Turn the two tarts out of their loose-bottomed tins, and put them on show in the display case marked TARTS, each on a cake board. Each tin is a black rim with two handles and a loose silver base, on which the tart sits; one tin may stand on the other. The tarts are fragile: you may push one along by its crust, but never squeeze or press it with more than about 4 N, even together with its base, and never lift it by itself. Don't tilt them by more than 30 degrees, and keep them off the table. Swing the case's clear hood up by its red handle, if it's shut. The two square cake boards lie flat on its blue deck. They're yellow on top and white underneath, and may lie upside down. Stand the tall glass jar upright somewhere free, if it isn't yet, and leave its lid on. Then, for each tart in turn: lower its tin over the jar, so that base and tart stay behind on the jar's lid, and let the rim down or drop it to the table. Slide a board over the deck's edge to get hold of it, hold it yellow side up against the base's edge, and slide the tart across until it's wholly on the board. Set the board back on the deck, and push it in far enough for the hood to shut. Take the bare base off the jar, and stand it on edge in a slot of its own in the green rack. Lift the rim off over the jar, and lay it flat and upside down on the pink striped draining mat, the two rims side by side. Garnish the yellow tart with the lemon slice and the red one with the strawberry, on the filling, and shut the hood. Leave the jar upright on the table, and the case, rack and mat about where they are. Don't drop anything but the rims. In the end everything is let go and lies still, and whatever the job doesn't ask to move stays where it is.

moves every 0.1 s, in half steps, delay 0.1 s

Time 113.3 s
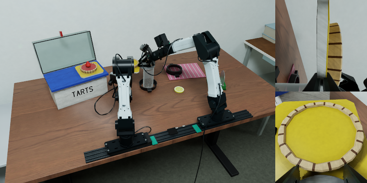C538 R502690565414551507509502600047 L486694551507500600501400500008

R469472515508502506500
R499434513506502509500
R525398509505504513500
R554392504481528517500
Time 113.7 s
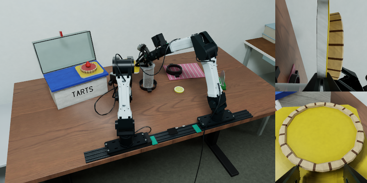C538 R499690565415553505509504600047 L486694551507500600501400500008

R577386497462550523500
R590404492442568534494
R587434493427578539494
R581464488416578546500
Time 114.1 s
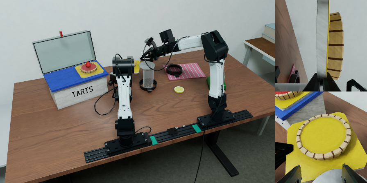C538 R509677561411543518531526591042 L486694551507500600501400500008

R579478488413576552500
R582484490415572558500
R582492492414568565500
R582504490415560569500
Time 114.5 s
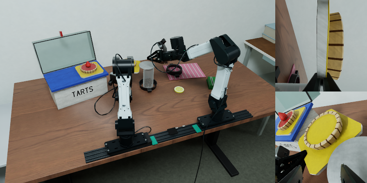C538 R520677556410528534544568559042 L486694551507500600501400500008

R580518490414556571500
R573542486414546571500
R564560483416538570500
R557560491432530561500
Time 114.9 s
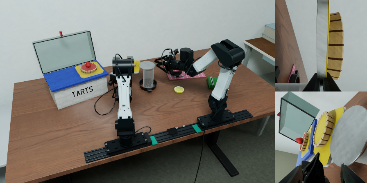C538 R528681552411512545525593525042 L486694551507500600501400500008

R553564498441526548500
R532542513466520532500
R514528524484514518500
R503516524494510510500
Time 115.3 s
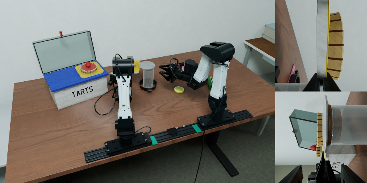C538 R533690549414503550503600500042 L486694551507500600501400500008

R499502521501508506500
R501488520505508505500
R502480520505508505500
R502474518508506506500
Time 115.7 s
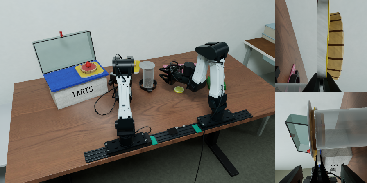C538 R534695550415505552503600495042 L486694551507500600501400500008

R502474516508506506500
R502474516508506506500
R502476516507506505500
R502476516507504505500
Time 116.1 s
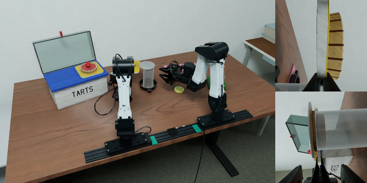C538 R534694551415504553502600495042 L486694551507500600501400500008

R502476516507504505500
R499476515507504505500
R500476516507504505500
R502476516507504505500
R502476516507504505500
R501476514507504505500
R501476514507504505500
R501476514507504505500
R511468520510524506500 L486482509506502501493
R522460526510546510500 L473466516512504499493
R513460522511562512500 L457440502515500501493
R509464521509574512500 L445426482513494501493
R505476513506576509500 L440402469509486502493
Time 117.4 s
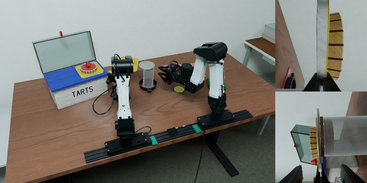C538 R532692551424501565500600499042 L482690551506496600500400496008

R507480511506580507500 L437390459506480501493
R504482507503578505500 L435382459509480502493
R505486503501578504500 L432376462513482503493
R502496502498574502500 L425398458509484502493
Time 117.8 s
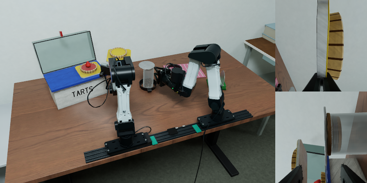C538 R525690547446498584497600501042 L472673546497494600501400494008

R502504498497570503500 L424410456507486503493
R497510497496566501500 L419428451505488505493
R493508497498564500500 L417440449505490505493
R486502503498558502500 L412456448503490505493
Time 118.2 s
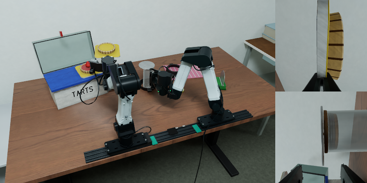C538 R520691545472499596499600500042 L457662538485493599502400493008

R483500506498554502500 L412464446501492506493
R487496505501542504500 L408478449501492504493
R490496502501532504500 L405488452501492504493
R494500501500520500500 L405498452498490502493
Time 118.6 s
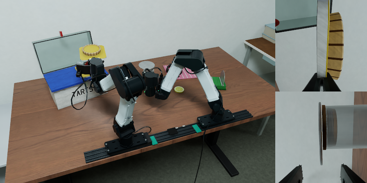C538 R514692546494499600499600501042 L440660528475494597504400494008

R494498501500514500500 L401508453498488502493
R496498501500508502500 L403540452495484497493
R498500498500506500500 L405566452492482494493
L413594458490480490493
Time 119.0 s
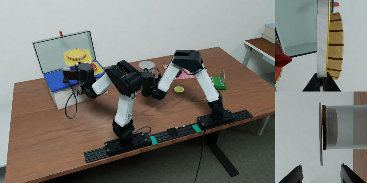C538 R513692546500499600499600501042 L420664518462494592505400495008

L419614461489476486493
L434616464491478488493
L443610464491480490493
L458588470494484493493
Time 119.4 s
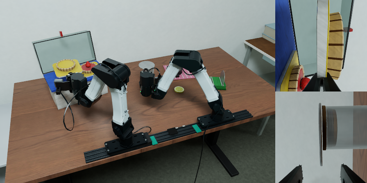C538 R513692546501499600499600501042 L410676513454496589503400497008

L475574479494488493493
L489558486494494493493
L491548488495494495493
L493534487495496495493
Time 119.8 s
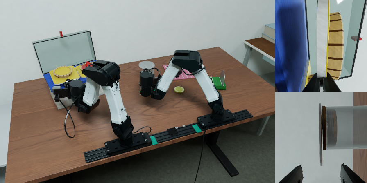C538 R513692546502499600499600501042 L407684512451497587503400498008

L495530487495496495493
L495526487495496495493
L495528489495496495493
L495526489495496495493
L495528489495496495493
L495526489495496495493
L495526489495496495493
L495526489495496495493
L495526489495496495493
L495526489495496495493
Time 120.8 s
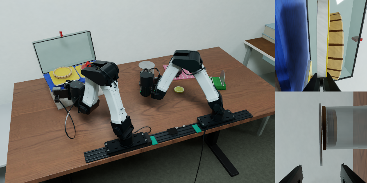C538 R513692546502499600499600501042 L406685511450497587503400498008

L496522491495496497493
L499512494
L499506496
hold
